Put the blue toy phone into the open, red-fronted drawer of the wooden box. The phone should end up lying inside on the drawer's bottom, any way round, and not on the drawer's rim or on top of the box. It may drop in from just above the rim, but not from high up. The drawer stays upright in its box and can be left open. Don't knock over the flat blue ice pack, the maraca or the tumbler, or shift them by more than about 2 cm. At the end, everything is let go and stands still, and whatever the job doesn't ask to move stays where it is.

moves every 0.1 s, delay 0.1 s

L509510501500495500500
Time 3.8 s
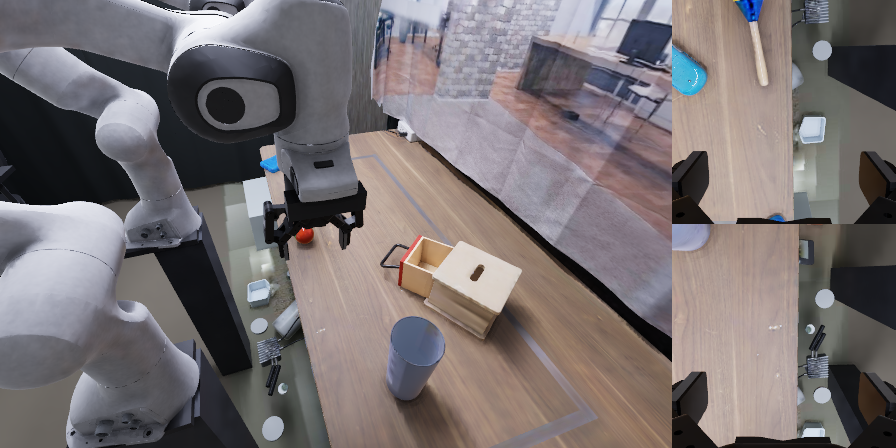C542 R493590339498600500404498473085e382502305 L457589457497600499404496474085e347501425

L518519501500490500500
L526531501500485500500
L531541500500482501500
L532546500499481502500
L533548499499481502500
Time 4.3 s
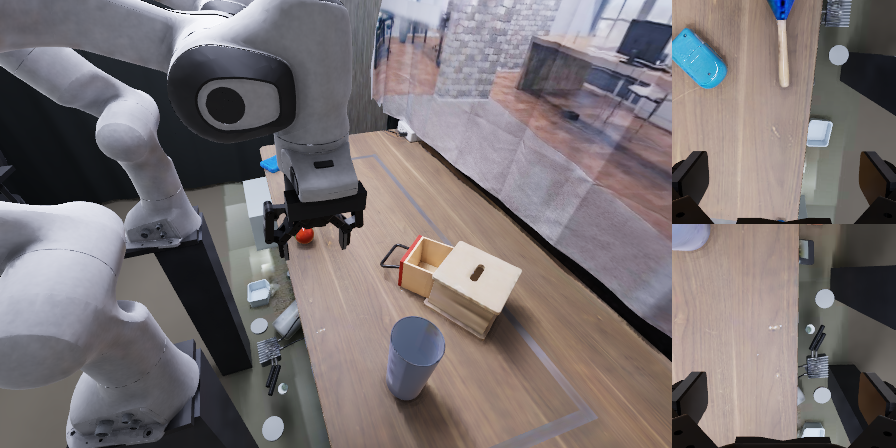C542 R493590339498600500404498473085e382502305 L465596458500600501409500459085e354499426

L533548500498481502500
L533546500498481502500
L526535499498485502500
L527534499498485502500
L529536499498484501500
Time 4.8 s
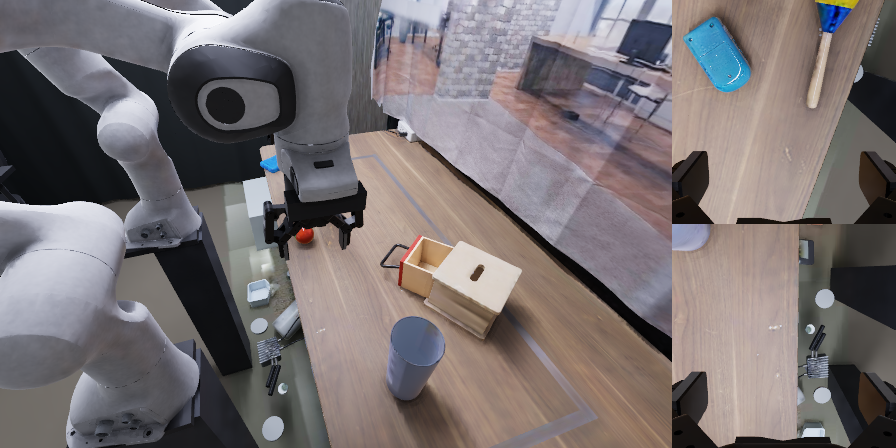C542 R493590339498600500404498473085e382502305 L474611459499600502418500442085e372495430

L532540499498483500500
L526535499498486501500
L526538499498486501500
L527540500498485501500
L530544501498483501500
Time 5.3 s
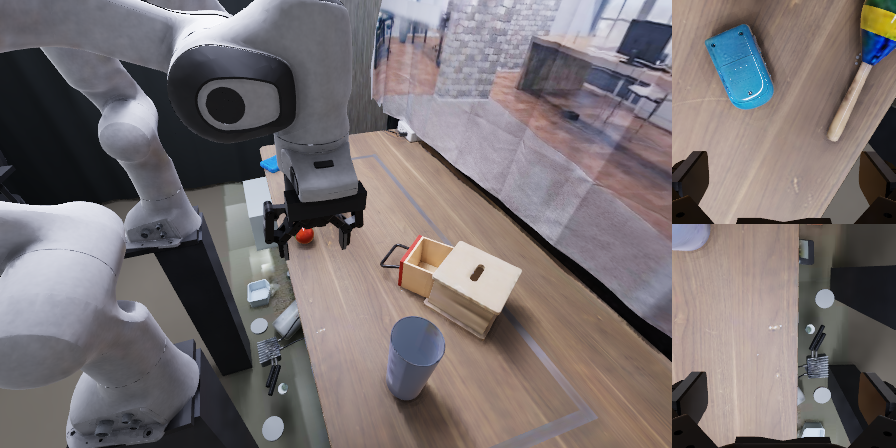C542 R493590339498600500404498473085e382502305 L483622459500600501430501429085e387495435

L524537501499486501500
L524538501499486502500
L522536502500486502500
L521534503501487501500
L519531503501489501500
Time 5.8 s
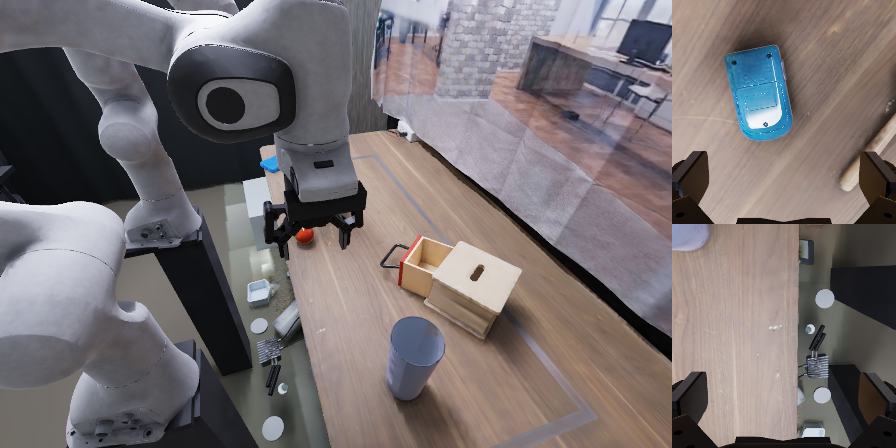C542 R493590339498600500404498473085e382502305 L490634459500600499444500417085e400497440

L514525503501492501500
L512522502501493501500
L510519502501493501500
L509517502501494501500
L508516502501494501500
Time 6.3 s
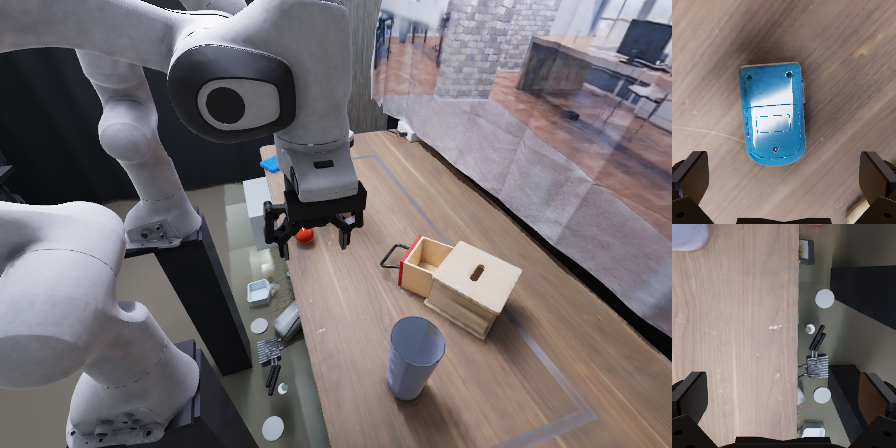C542 R493590339498600500404498473085e382502305 L494640459500600499452499412085e408500442

L508516502501495501500
L507517502501495501500
L507517502501495501500
L506515502501497501500
L505512502
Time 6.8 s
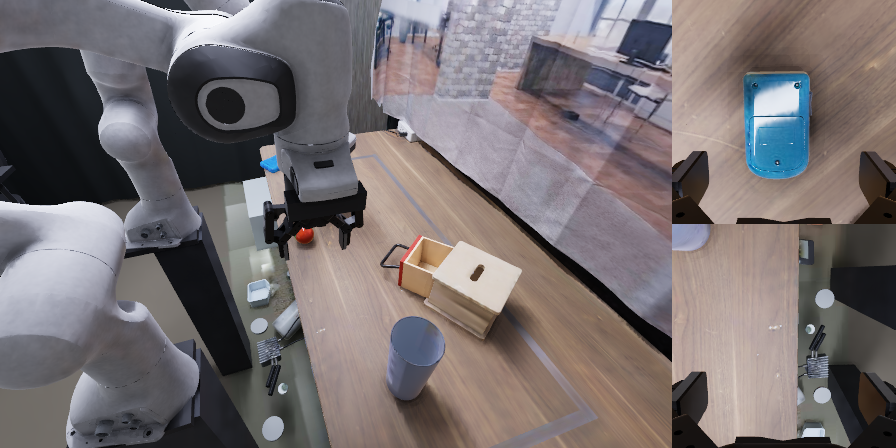C542 R493590339498600500404498473085e382502305 L495643459501600498457499410085e411501444

L504509502
L504507502
L503507502
L503506502
L502505501
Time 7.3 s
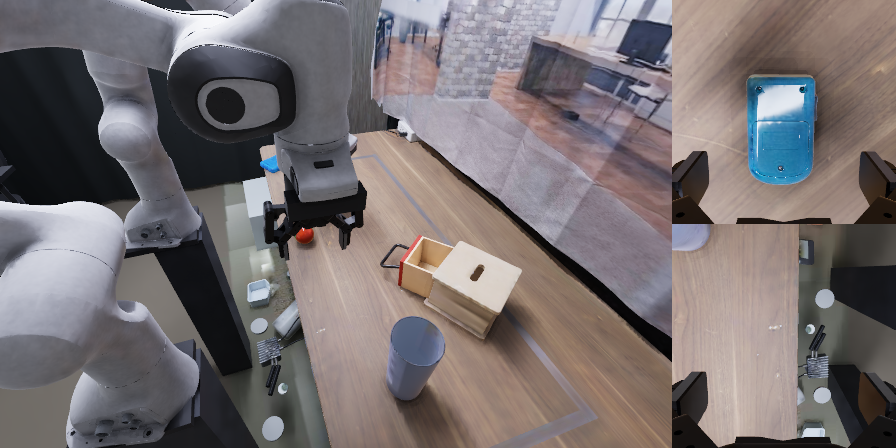C542 R493590339498600500404498473085e382502305 L496645459500600499458499409085e413502444

L501504500
hold
hold
L500498500
L500498500
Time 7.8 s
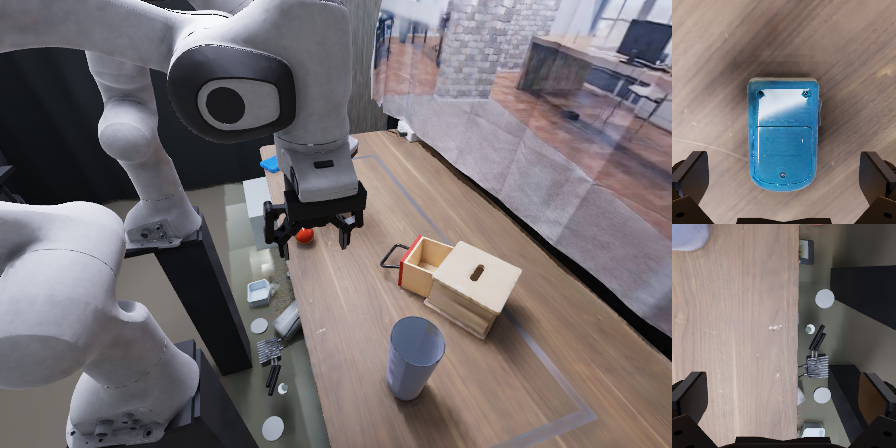C542 R493590339498600500404498473085e382502305 L496646459500600500458499409085e415503445

L499498500
L499498500
L498498500
L498498500
L498498500
L498498500
L498508500
L498516500
L498517500
L499523500
L499524499
L500524499500501500500
L500521499
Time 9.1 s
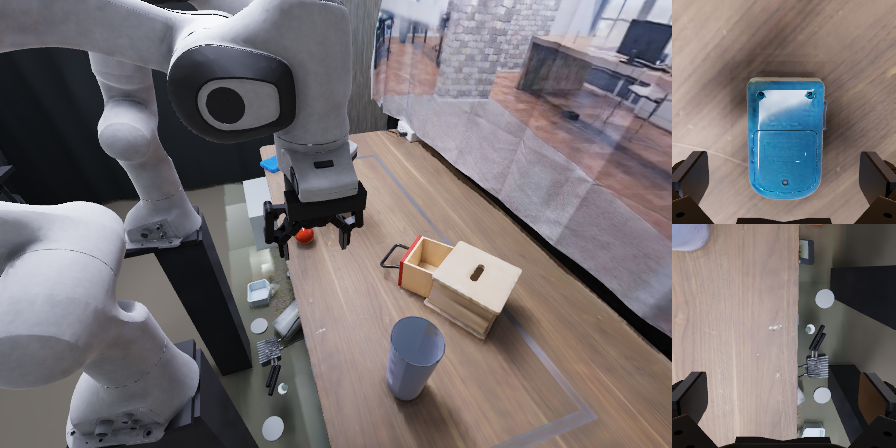C542 R493590339498600500404498473085e382502305 L496651460500600500458500409085e417505446

L501518499
L501516499
L502515500
L502514500
L502513500
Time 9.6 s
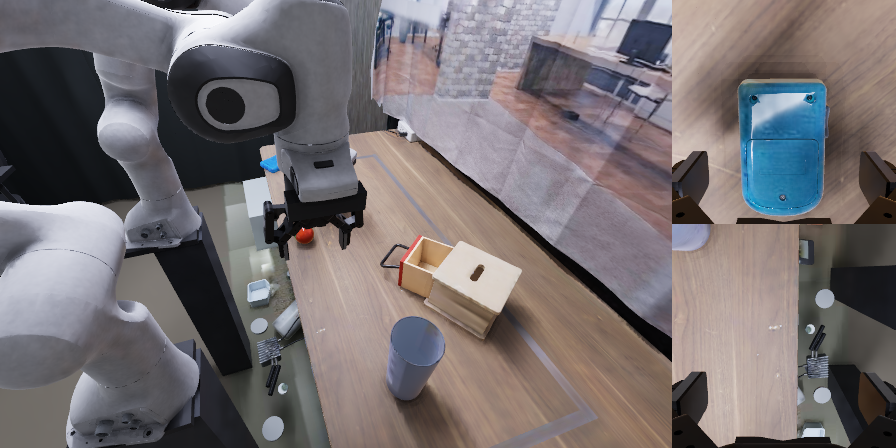C542 R493590339498600500404498473085e382502305 L495655460500600500457500410085e420507447

L503512500
L503510500
L503508500
L504507500
L504506500
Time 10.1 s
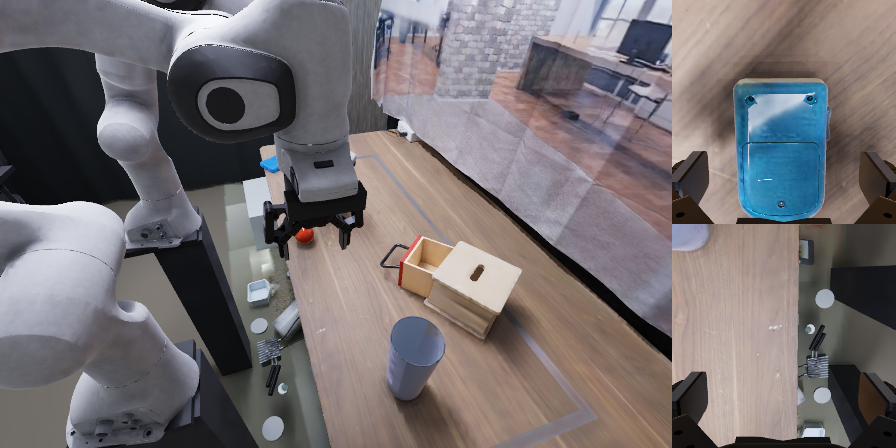C542 R493590339498600500404498473085e382502305 L495657460500600500457500410085e422508447

L503505500500501500460
L503504500500501500460
L502503500500501500460
L501501500500500500460
L500499500500500500460
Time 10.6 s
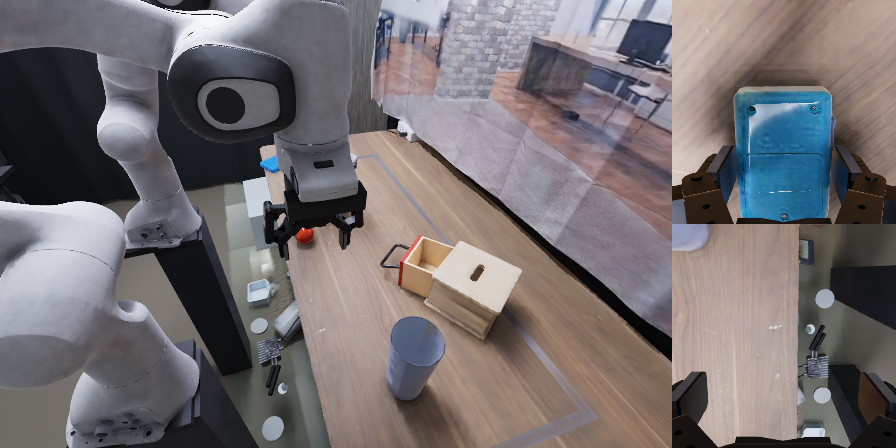C542 R493590339498600500404498473085e382502305 L496659460500600500456500410048e423509448

L499500500500500500460
L499499500500500500460
L499499500500500500460
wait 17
L500488498
L502477496
L509463487500495500490
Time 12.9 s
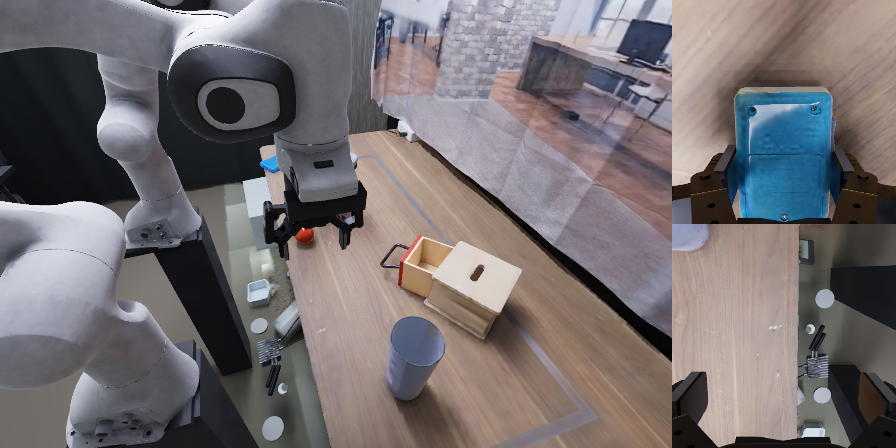C542 R493590339498600500404498473085e382502305 L497658460500600500456500410048e422508447

L516451477500490500490
L526446464499483500490
L533447455499478500490
L534457452498477501490
L533467454497478501490
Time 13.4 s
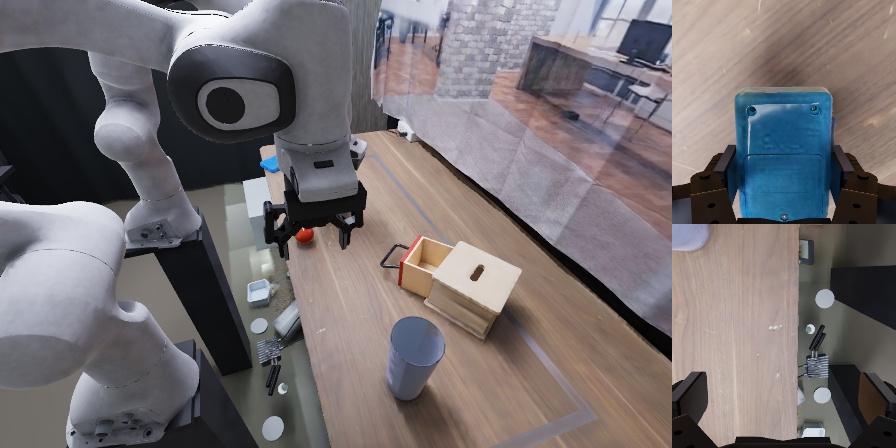C542 R493590339498600500404498473085e382502305 L505642450501600503474503404048e417504442

L529476460497480501490
L528481463496480501490
L529484463496480501490
L529486463496481501490
L532489461496481502490
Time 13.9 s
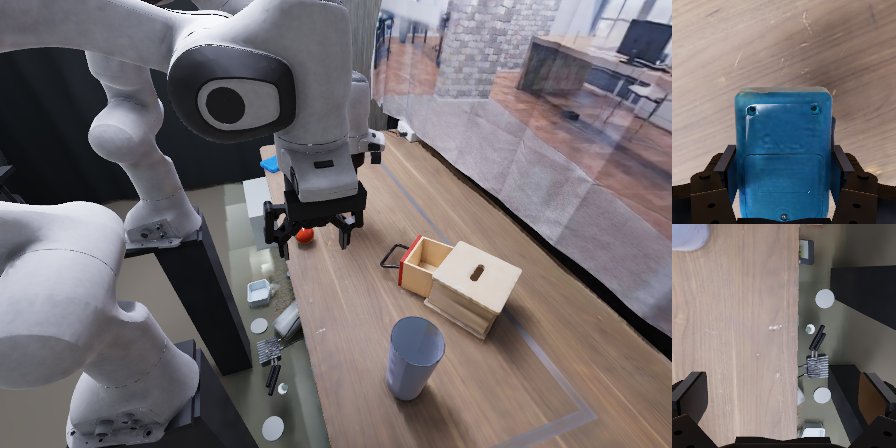C542 R493590339498600500404498473085e382502305 L515633437502600503498503400048e417504437

L534492458496481502490
L535494459496482502490
L536496458496481502490
L537496458496481502490
L535497461496481502490
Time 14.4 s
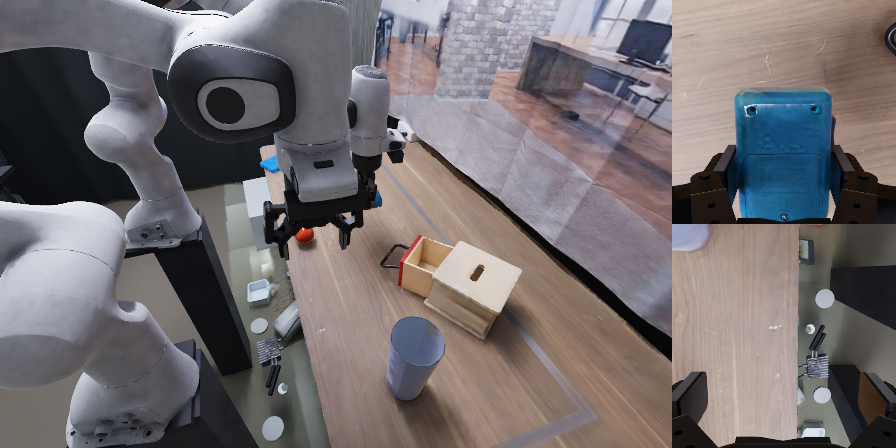C542 R493590339498600500404498473085e382502305 L525629424502600503520502402048e422507433

L536497460496481502490
L537497460497481503490
L536497461497482503490
L537498459497481502490
L538498458496481502490
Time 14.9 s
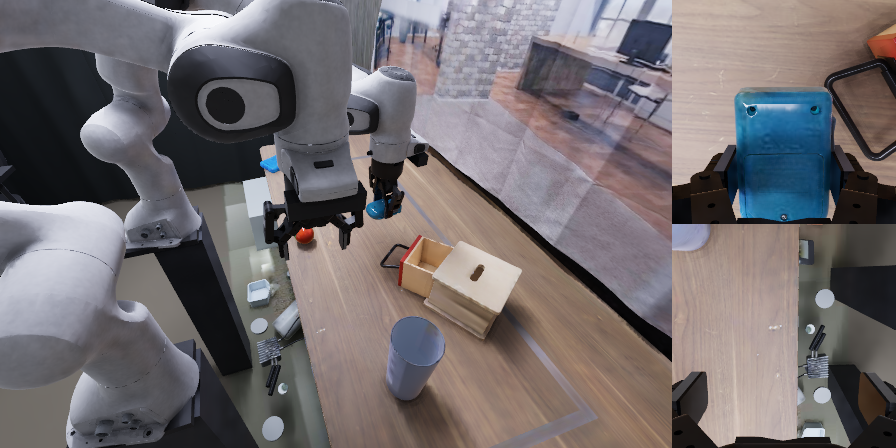C542 R493590339498600500404498473085e382502305 L534626412502600503540502408048e428511429

L536499460496482502490
L537500459496481502490
L537500458496481502490
L536501459496481503490
L534502461496482503490
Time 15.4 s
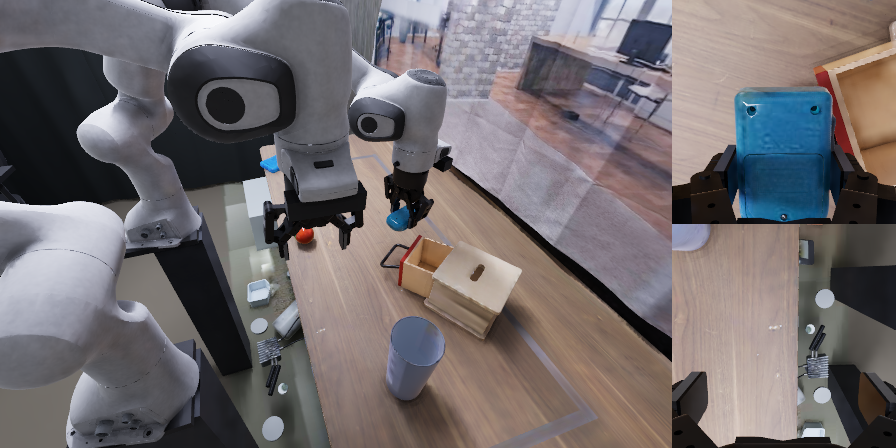C542 R493590339498600500404498473085e382502305 L546624398502600503562501421048e436519423

L532503465496483502490
L528504469496485502490
L524504473496487502490
L518503479496491503490
L516503482496492503490
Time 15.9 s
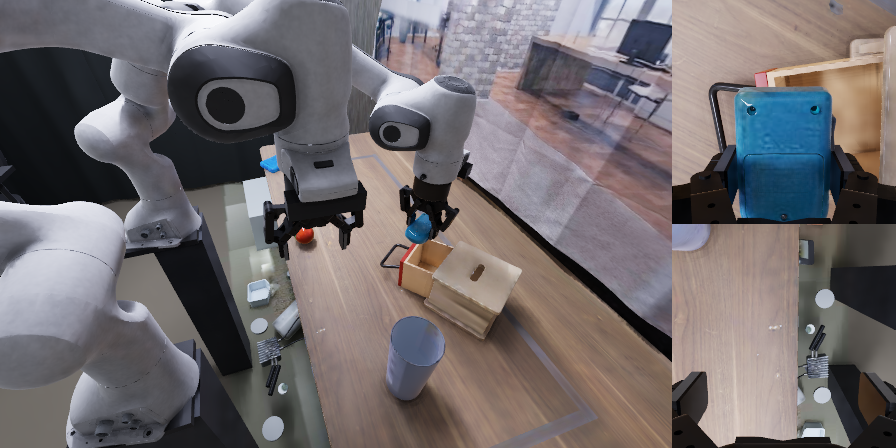C542 R493590339498600500404498473085e382502305 L554624388502600503574501433048e442527418

L513502484496493502490
L512503485496493502490
L511503484496493502490
L510503484496493502490
L510503484496494502490
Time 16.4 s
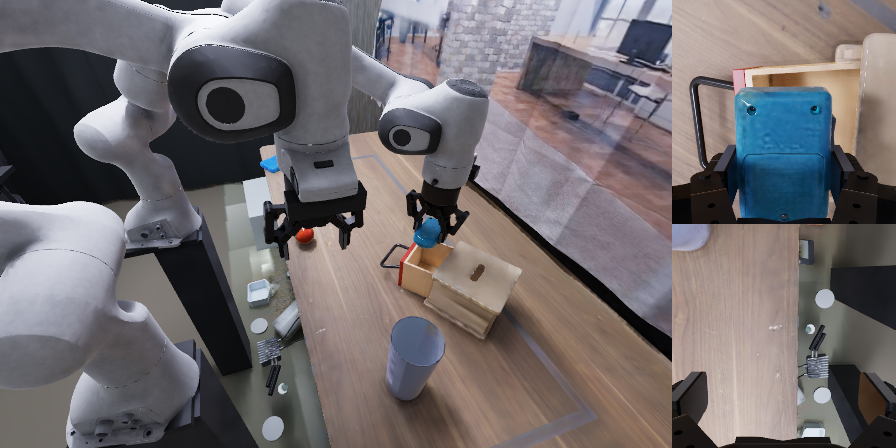C542 R493590339498600500404498473085e382502305 L557624386502600503578501438048e444531417

L509503486496495503490
L506503488496496503490
L505503490496497503490
L504503492496498502490
L503503493496498502490
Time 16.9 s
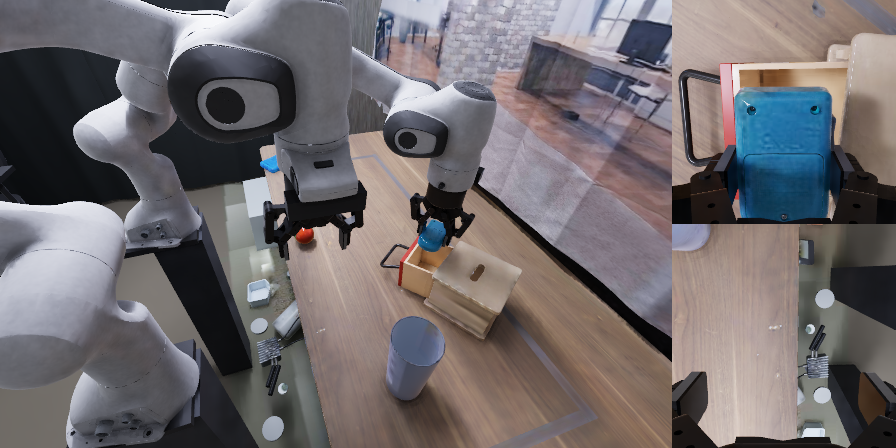C542 R493590339498600500404498473085e382502305 L559625384502600504581501441048e446534415

L502502493496498502490
L502502494497499502490
L502502496
L502501497
hold
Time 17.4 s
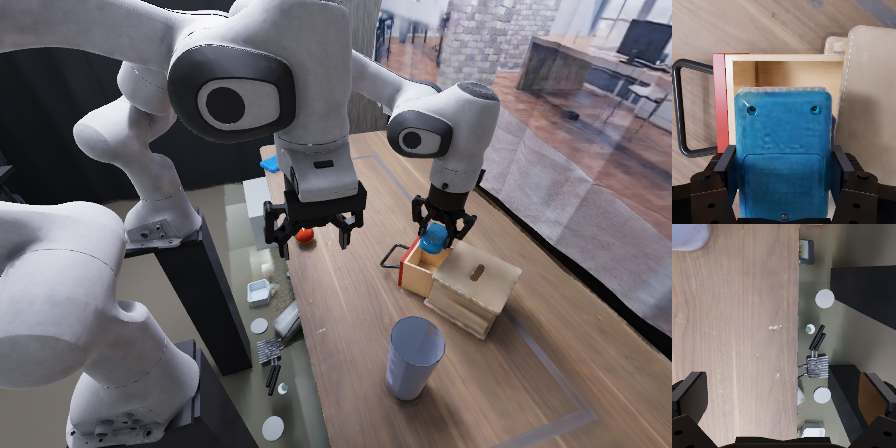C542 R493590339498600500404498473085e382502305 L560625382500600500582500443048e447536415

hold
hold
L499499501
L499499501
L499499501
L499499501
